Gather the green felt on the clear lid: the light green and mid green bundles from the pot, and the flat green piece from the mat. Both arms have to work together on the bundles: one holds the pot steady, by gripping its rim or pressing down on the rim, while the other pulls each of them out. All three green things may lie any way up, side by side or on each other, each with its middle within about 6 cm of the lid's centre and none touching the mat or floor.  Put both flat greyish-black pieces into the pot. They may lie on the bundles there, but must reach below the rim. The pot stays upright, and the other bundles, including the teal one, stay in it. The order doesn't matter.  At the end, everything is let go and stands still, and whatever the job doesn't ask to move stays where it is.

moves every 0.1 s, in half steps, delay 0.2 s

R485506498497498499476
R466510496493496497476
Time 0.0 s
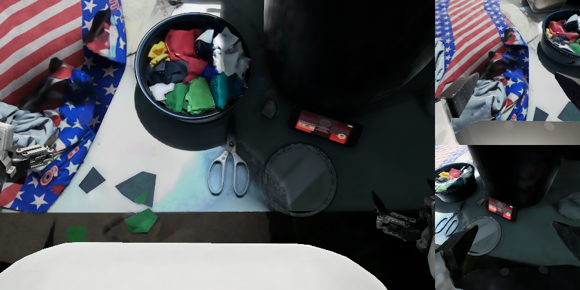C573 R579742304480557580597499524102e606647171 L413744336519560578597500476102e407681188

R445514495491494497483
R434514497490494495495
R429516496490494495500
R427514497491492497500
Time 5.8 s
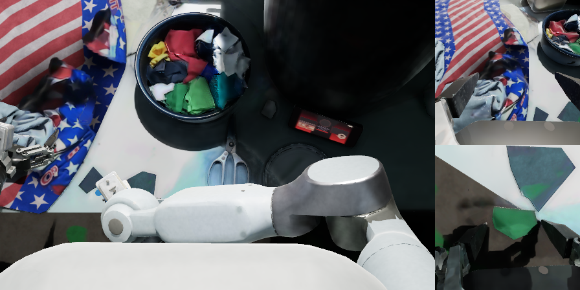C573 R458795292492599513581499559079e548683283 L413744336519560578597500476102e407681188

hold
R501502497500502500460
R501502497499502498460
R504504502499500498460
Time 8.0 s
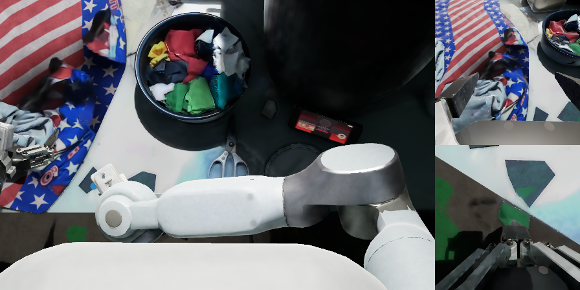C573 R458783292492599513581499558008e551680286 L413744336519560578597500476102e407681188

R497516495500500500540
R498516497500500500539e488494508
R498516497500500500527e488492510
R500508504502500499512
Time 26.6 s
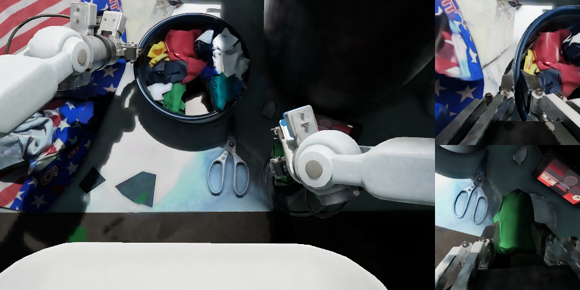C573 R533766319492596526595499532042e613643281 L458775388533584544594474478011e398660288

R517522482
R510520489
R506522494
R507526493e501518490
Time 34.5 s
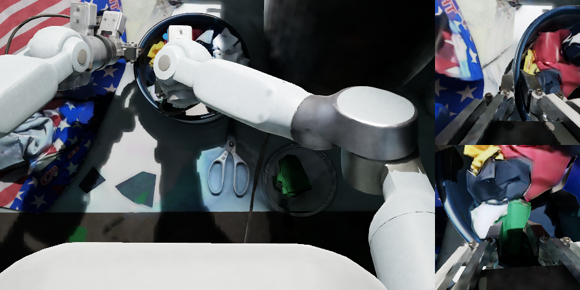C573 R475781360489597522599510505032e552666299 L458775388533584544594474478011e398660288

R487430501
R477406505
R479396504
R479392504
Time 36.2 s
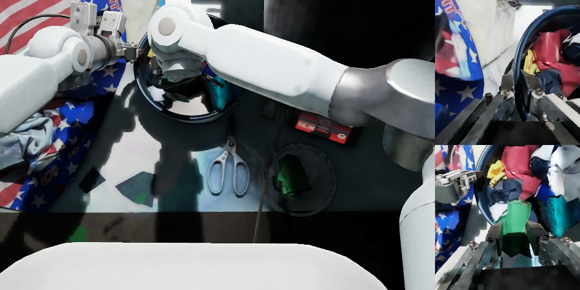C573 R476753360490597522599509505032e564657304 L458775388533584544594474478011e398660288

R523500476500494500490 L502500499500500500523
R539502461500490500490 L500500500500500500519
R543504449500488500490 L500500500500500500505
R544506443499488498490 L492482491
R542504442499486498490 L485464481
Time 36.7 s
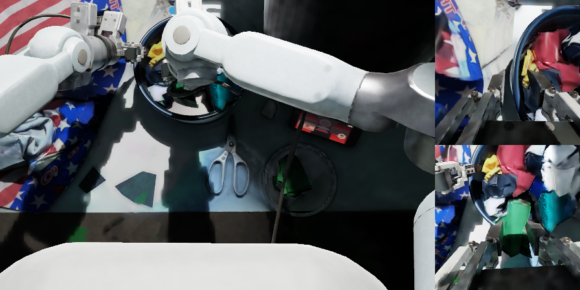C573 R482752355489597522599509509032e571656302 L458775388533584544594474478032e397660287

R541502445500486500490 L481450467497498502500
R542502447500488500490e555480486 L487446454493498504500
R526504462499492498490e533480496 L500462467
R528500466499490498490 L510480460493498507500
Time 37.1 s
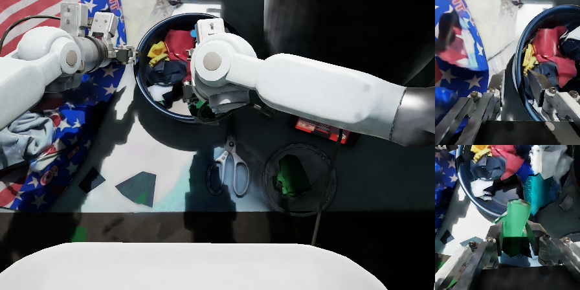C573 R493753344487597520598509518032e584654298 L453768381530586542595476480033e390656284

R538498459500488500490 L508492442484494515500
R555502453500488500490 L519490433481496515500e497482509
R550502452500490500490 L517490437484494515500e501480516
R552504455499490498490 L509494437483496518500
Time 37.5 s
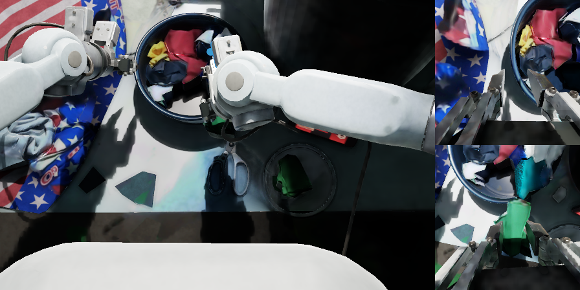C573 R501753337486597520596509525032e593651295 L455765371522592534597482486033e387653283

R554506454499490498490e550470478 L514496434482496516500
R559508462500494500490e549466476 L518498436483496514500
R562504470500494500490 L520502435484496512500
R566506477 L517508437489496509500e509494513
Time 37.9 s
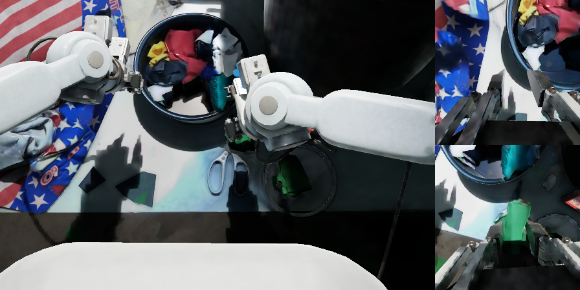C573 R510754329485597519595508530032e603647289 L456765359510597523599492492033e388652285

R565506480 L518512436491498508500e508492512
R566508484 L511518436493500507500
R565508487500498500490 L518520439495500503500
R568508487e535466473 L514528434
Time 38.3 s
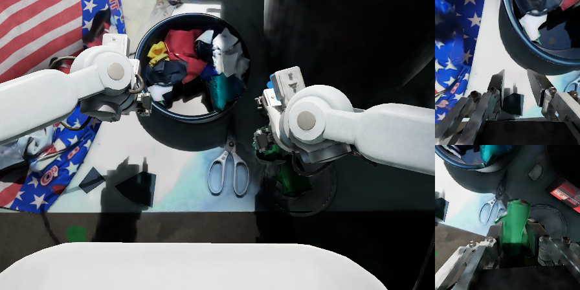C573 R525755325485597518594509532032e613641282 L459767345502599516600499495033e390652286

R568508487e532464475 L514530436
R568508492 L513530435
R570508491 L508530435
R567516490 L509530437
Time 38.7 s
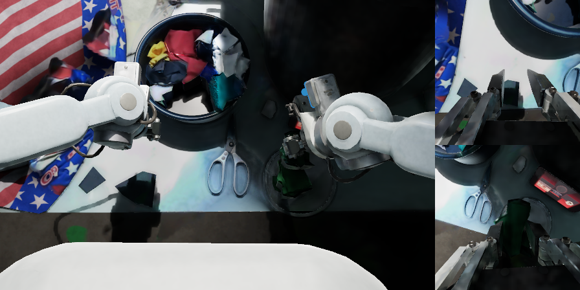C573 R537756323484597519594509533032e620636276 L462772334501599515600499495033e390655284

R565524489 L509530437
R547544491 L505534437
R533564488e491508513 L505538437
R512566490e480516525 L500540445
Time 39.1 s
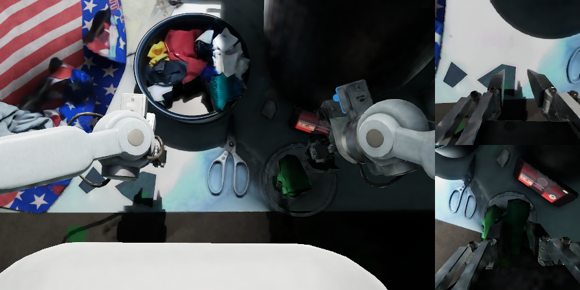C573 R550760322484597519594509533032e624634270 L464779321501599515600500495033e390659281

R507556493 L499536458
R502546496 L497532469
R503530493 L496518483
R504524495 L497508492e498510489
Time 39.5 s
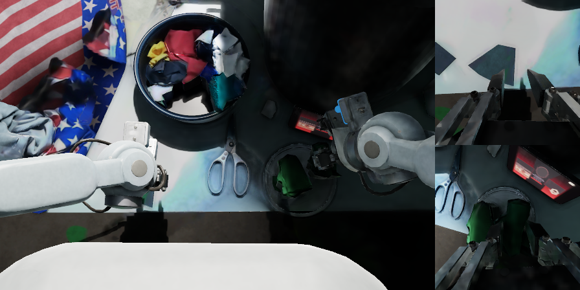C573 R551770321484597519594509533032e622636273 L464785313501599514600500495033e390662278

R501524497 Le499506491
R500526496
R501522494 L496500500
R502520496 L496500500
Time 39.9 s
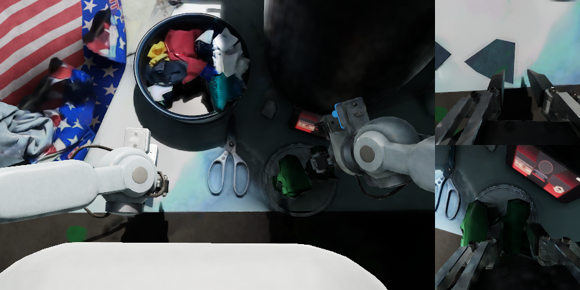C573 R551775321485597519594509533032e620639274 L465787311502599514600499495033e390663277

R502520496e490502514
R500520496e488502515
R502514499
R503508501499500498518
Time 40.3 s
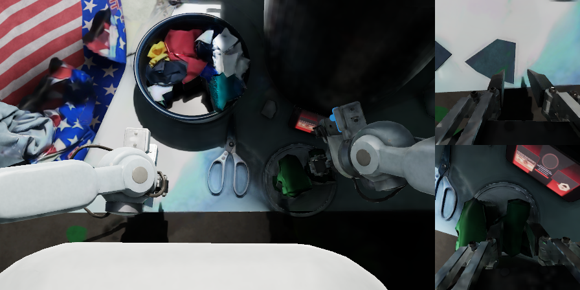C573 R550778320485597518594509533032e618640276 L464787311501599514600499495033e390663277

R502504499499500498519
R502502499500500500516
R503502498500500500506
R503502498
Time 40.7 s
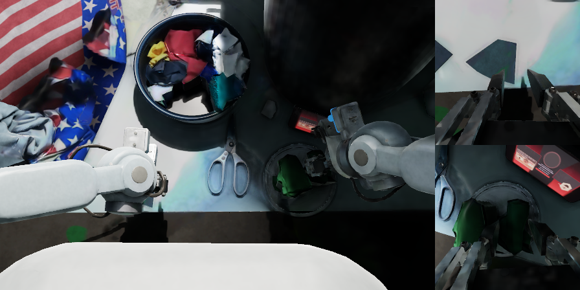C573 R550779321485597518594508533046e617640277 L464787312501599514600500495033e390663276

R503502498
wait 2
L498518501500502500500
L495536503500504500500
L498536501
L502526499
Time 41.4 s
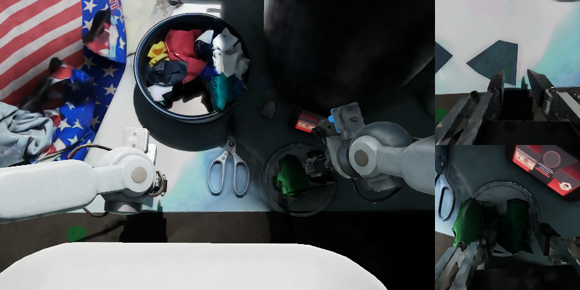C573 R551780320485597518594508533049e618640277 L463790312501599514600500494033e390664276

L506516498
L506512498
L504506500
L506502501
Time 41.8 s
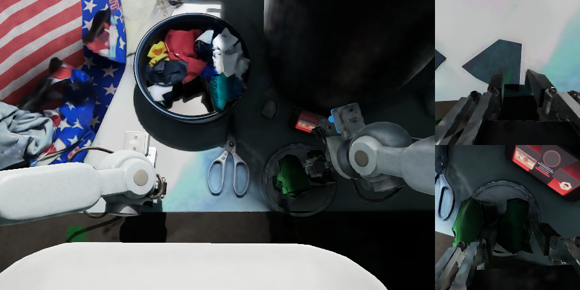C573 R551780320485597518594508533049e618640277 L463794312501599514600500494033e392666276

L507502500502500499468
L507500500502502499468
L508500497500502500480
L508500497499500498493
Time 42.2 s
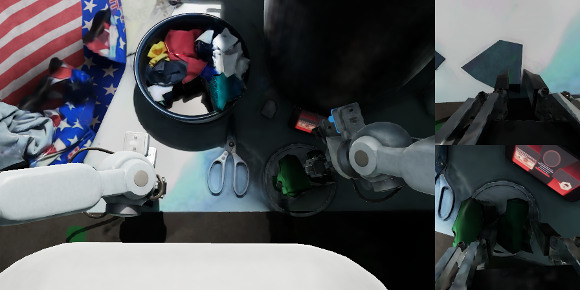C573 R551780320485597518594508533049e618640277 L463795312501599514600500494008e392666276

L506500501499500498493
L501500502500500500493
R502484496 L499474503
R504466495 L501448502
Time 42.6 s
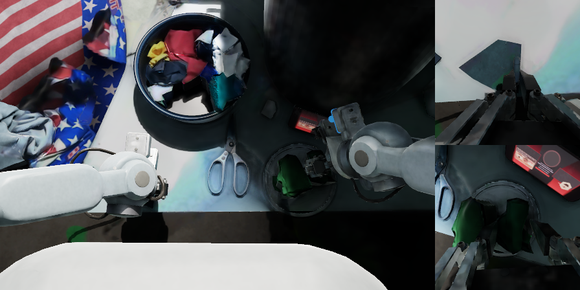C573 R551780320485597518594508533049e618640276 L464795312501599514600500493008e392666277

R503442491 L502420503
R503428486 L503404501e460472483
R505422475 L506394501e461474480
R506418468 L509394499
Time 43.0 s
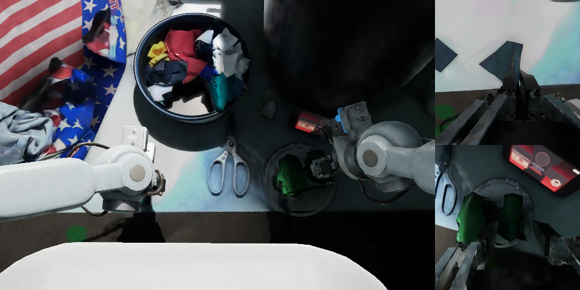C573 R554772318486597518594508532049e622636273 L463783312500599514600501494008e388662276

R506418458 L508394502
R508418452 L507394503
R501450471 L507436503
R491480494 L505478504
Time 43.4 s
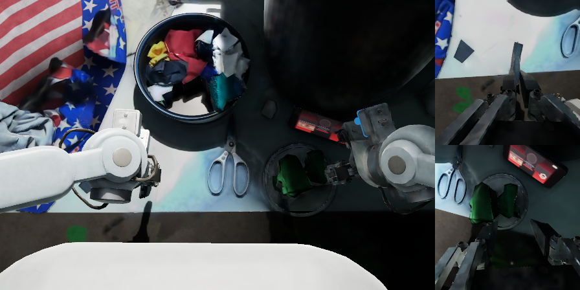C573 R557757311486597518594508532049e629627263 L463762312500599513600501494008e382656274

R494494502
R496496500
R496496500
R496498500
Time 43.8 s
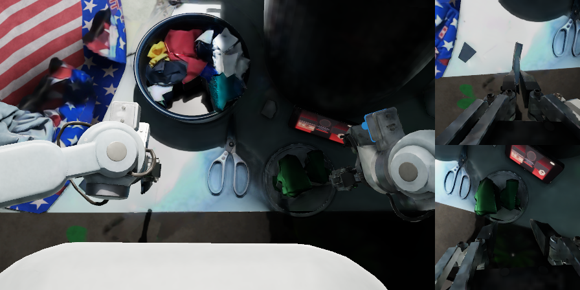C573 R557753308485597518594508532049e631625258 L464757312501599514600500493008e381654274

hold
hold
hold
hold
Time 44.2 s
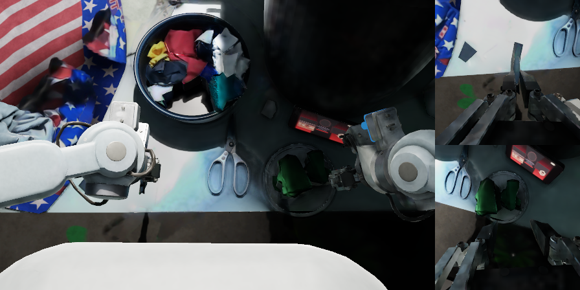C573 R557753308485597518594508532049e631624258 L464757312501599514600500493008e380654274

hold
hold
hold
hold
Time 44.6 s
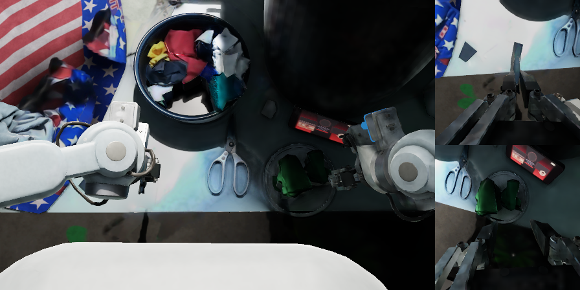C573 R557753308485597518594508533049e631624258 L464757312501599514600500493008e381653275

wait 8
L507486515504500500493
L512470530
L525454550508500497493
L531448563511502498493
L530460566509502499493
L532472568
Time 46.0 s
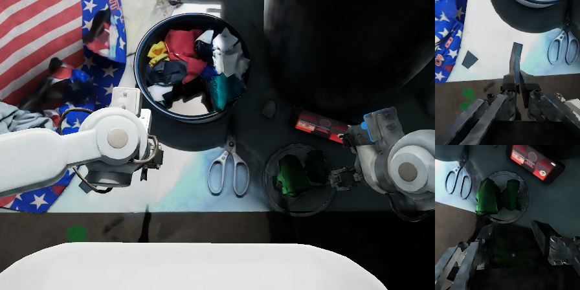C573 R557753308485597518594508533049e631624258 L467749321501598519600500493008e382652278

L518486543
L517494546
L522500553
L528496565e535488544
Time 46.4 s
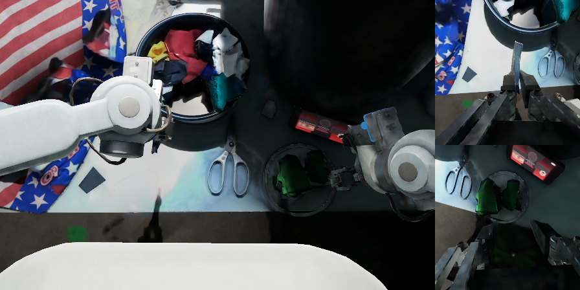C573 R557753308485597518594508533049e631624258 L471746330501598520600500493008e387651284

L528498565e535484544
L526500566
L525502565
L524502563
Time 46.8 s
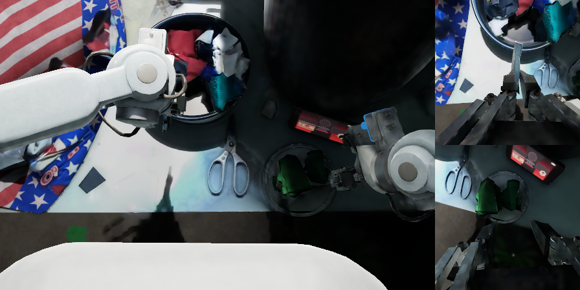C573 R557753308485597518594508533049e631624258 L476745342502598520600500493008e393650290

L525500565
L527506564e543484537
L526514562e544482536
L514536544
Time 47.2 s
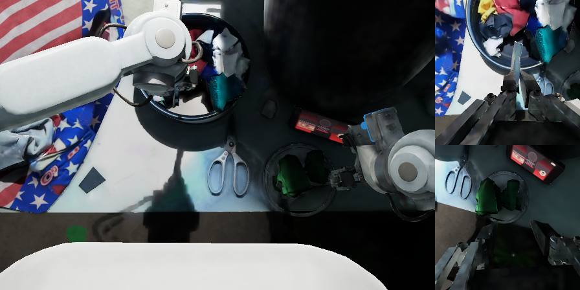C573 R557753308485597518594508533049e631624258 L482746356502598520600499493008e402650297

L505558523
L500570504
L501572497
L500566496
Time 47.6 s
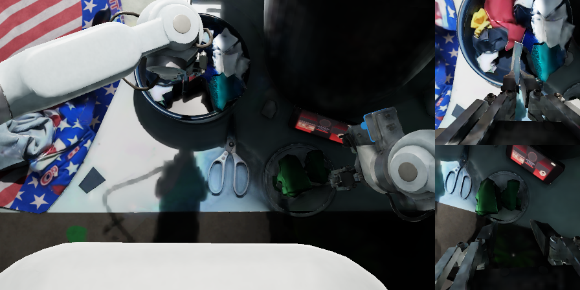C573 R557753308485597518594508533049e631624258 L484755362502598521600500493008e409651300

L500556496
L501546497e515504505
L503526498e511494510
L500520500
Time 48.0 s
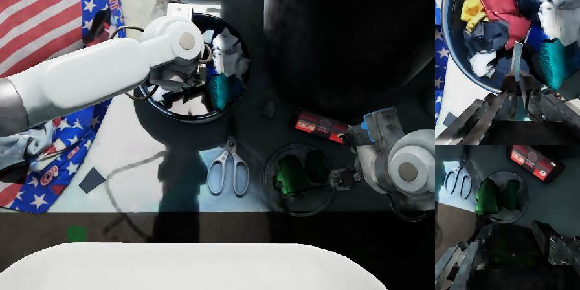C573 R557753308485597518594508533049e631624258 L484766362502598521600499493008e412655300

L504520502
L503522498
L505520497
L503518498
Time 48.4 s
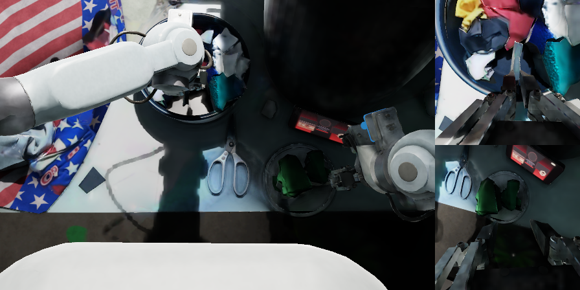C573 R557753308485597518594508533049e631624258 L484769362501598521600500493008e414655301

L503518498e509494506
L503518498e510492508
L503512501
L503506501502500499540
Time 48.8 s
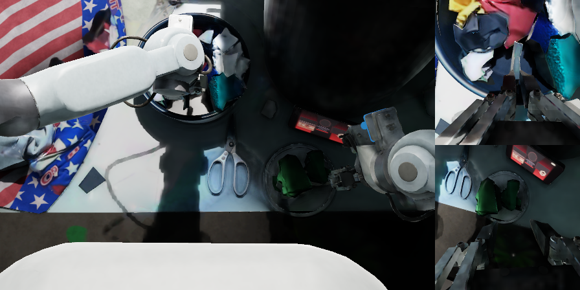C573 R557753308485597518594508533049e631624258 L484773362501598520600500493008e415655301

L504502500502500499540
L505502497500500500535
L503504498500500500516
L503504498500500500505
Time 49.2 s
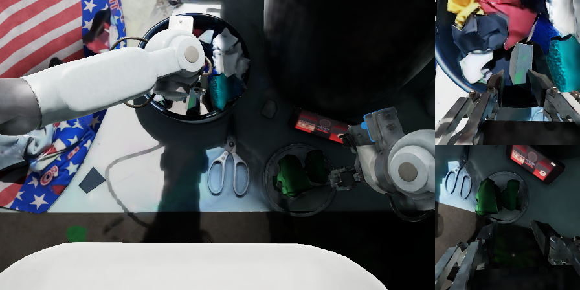C573 R557753308485597518594508533049e631624258 L484773362502598521600500493046e416655301

L503502498
hold
hold
hold
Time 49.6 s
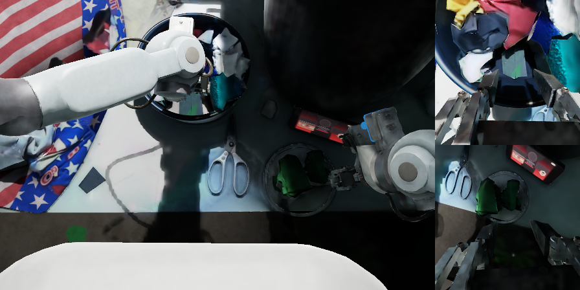C573 R557753308485597518594508533049e631624258 L484774362502598521600500494050e416655301

hold
hold
hold
hold
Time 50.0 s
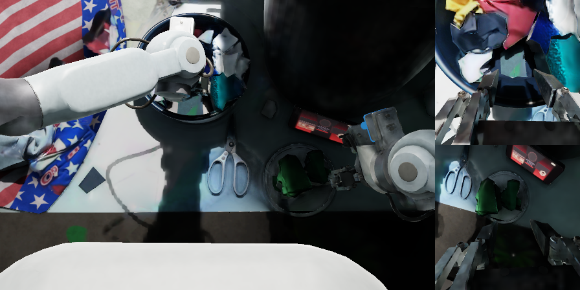C573 R557753308485597518594508533049e631624258 L484774362502598521600500494050e415654301

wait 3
L499476498
L497450499
L479442490
L462448474
L450474459
L453490456
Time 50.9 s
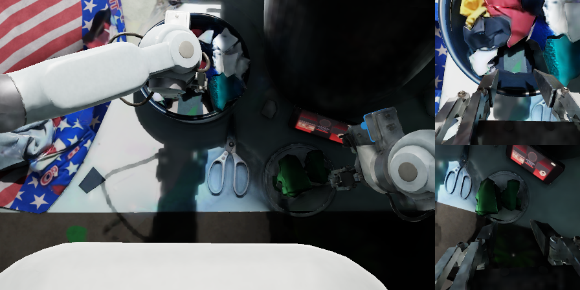C573 R557753308485597518594508533049e631624258 L479765359501598521600500494050e409651300

L449502454500504500500
L449506454
L449510454497508499500
L449512454497512499500
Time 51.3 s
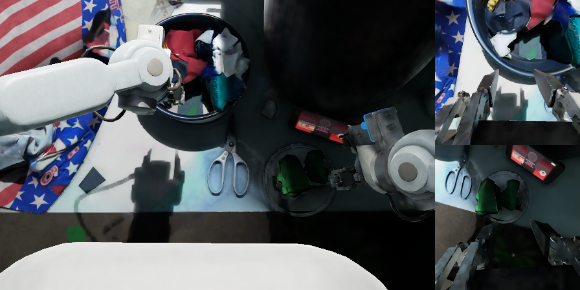C573 R557753308485597518594508533049e631624258 L469764351501598522600500492050e397648294

L448516455498516501500
L449520454496520500500
L449524454496526500500
L447526458497528502500
